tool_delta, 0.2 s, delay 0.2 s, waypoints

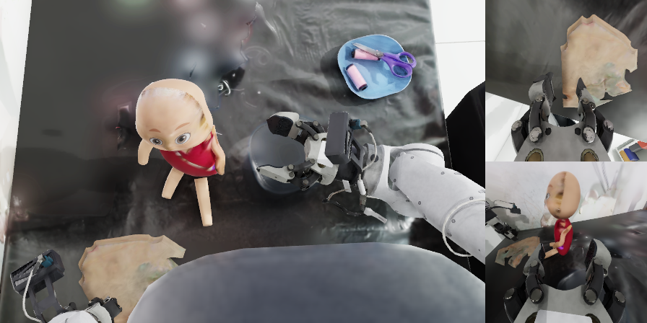R 36 861 323, -97 -11 20, 19 9 98, 79. L -229 950 79, -10 95 30, 84 -8 53, 40. Camera 986, 0 95 32, 100 0 0

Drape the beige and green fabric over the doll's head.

R499499501502500499501 L498500501499500501499
